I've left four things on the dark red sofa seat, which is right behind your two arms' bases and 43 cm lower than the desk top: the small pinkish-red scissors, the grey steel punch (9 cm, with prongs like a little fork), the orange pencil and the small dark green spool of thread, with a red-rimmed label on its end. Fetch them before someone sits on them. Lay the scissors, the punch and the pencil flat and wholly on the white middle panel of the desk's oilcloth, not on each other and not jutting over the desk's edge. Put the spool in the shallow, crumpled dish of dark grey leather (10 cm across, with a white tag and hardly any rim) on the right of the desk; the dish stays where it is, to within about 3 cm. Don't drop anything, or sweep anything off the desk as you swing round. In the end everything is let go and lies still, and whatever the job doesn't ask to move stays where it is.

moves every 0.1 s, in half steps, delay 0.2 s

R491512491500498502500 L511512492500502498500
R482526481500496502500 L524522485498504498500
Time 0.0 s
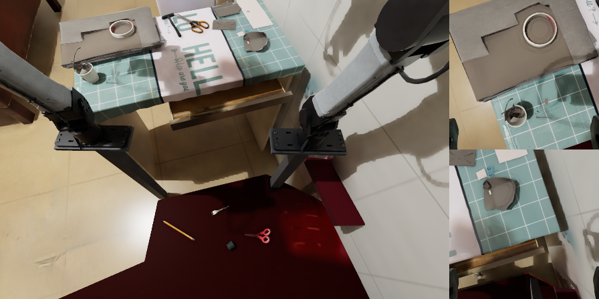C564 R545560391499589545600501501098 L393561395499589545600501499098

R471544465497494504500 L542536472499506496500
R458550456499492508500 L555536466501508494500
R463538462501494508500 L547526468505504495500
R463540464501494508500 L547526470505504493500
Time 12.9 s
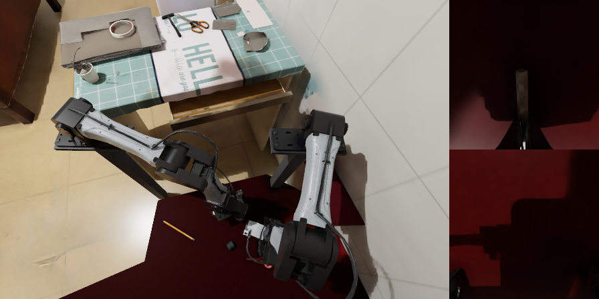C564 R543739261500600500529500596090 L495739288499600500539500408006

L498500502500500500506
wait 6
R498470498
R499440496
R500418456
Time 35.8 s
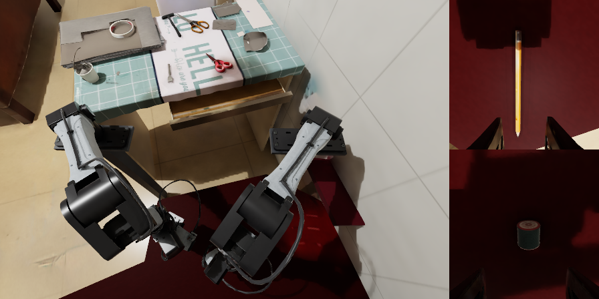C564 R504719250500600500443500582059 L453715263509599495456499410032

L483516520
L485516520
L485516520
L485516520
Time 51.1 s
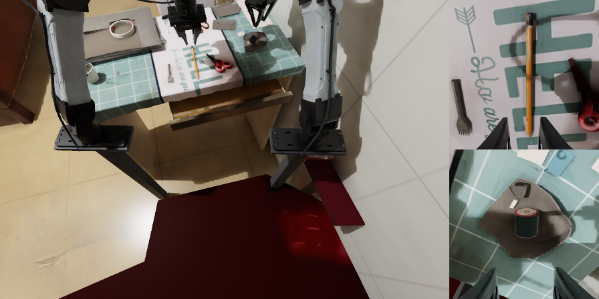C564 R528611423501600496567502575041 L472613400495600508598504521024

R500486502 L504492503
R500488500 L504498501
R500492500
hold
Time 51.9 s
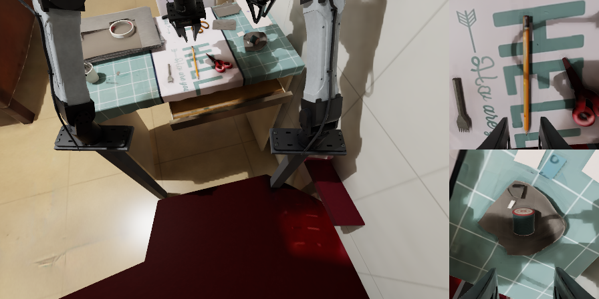C564 R528608423500600499567501575041 L472610400497599509598501521024

hold
hold
hold
hold
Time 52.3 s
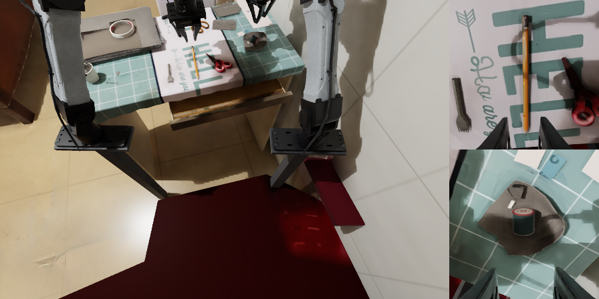C564 R528608423500600499567501575041 L472610400497599510598501521024

hold
hold
hold
hold
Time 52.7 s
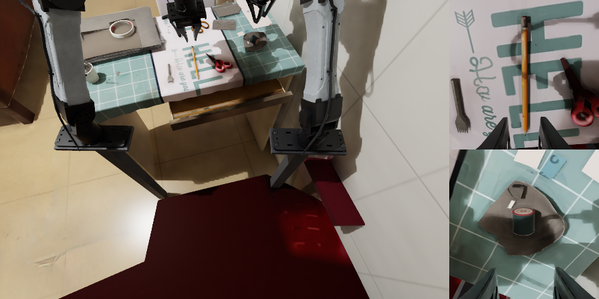C564 R528608423500600499567501575041 L473610400497599510598501521024

hold
hold
hold
hold
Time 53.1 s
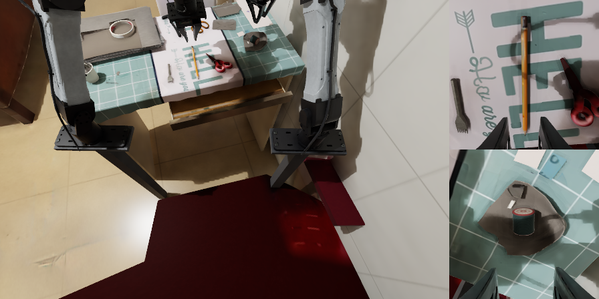C564 R528608423500600499567501575041 L473610400497599510598501521024

done
